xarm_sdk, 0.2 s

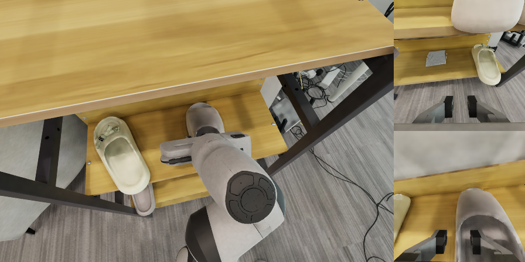R 499 -30 750, 67 11 -73, 1 -99 -14, 31. L 315 -68 255, 65 -7 -76, -11 -99 0, 20. Camera 290 12 1216, 44 -9 -89, -22 -98 -1
right.set_servo_cartesian([498.7, -29.7, 750.1, -169.1, -42.0, -6.8])
right.set_gripper_position(337)
left.set_servo_cartesian([315.4, -67.7, 255.0, -179.7, -40.6, -6.3])
left.set_gripper_position(213)

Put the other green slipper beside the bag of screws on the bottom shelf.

right.set_servo_cartesian([473.1, -37.9, 772.8, -169.2, -41.7, -6.5])
right.set_gripper_position(345)
left.set_servo_cartesian([301.7, -45.0, 281.2, -180.1, -38.0, -5.6])
left.set_gripper_position(230)
